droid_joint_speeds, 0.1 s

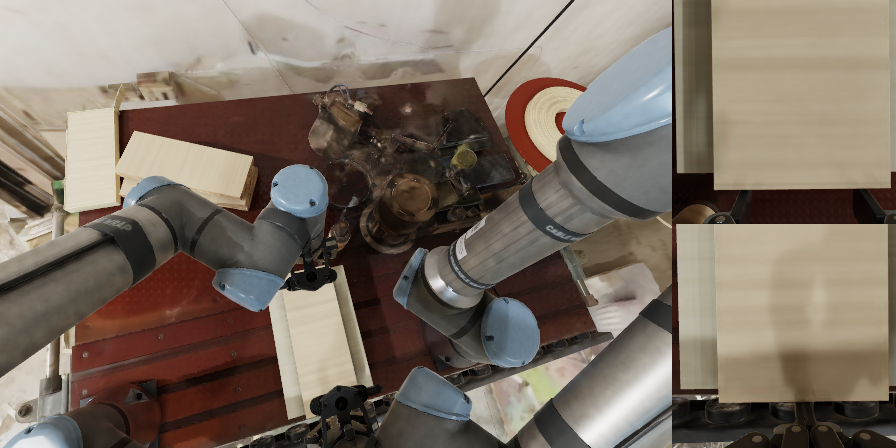R joints 42 -75 -139 -60 85 132, -78 -44 79, 12 0 -99, 0 -100 0, 0. L joints -132 -97 -121 -57 85 138, 223 -42 72, -12 0 -99, 0 100 0, 72. Camera 83 -1 748, 30 -19 -93, -24 -96 12

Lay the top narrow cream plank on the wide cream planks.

[0.06, -0.01, 0.03, 0.00, 0.02, 0.05, 1.00, 0.05, -0.02, 0.04, 0.01, 0.02, 0.01, 0.19]
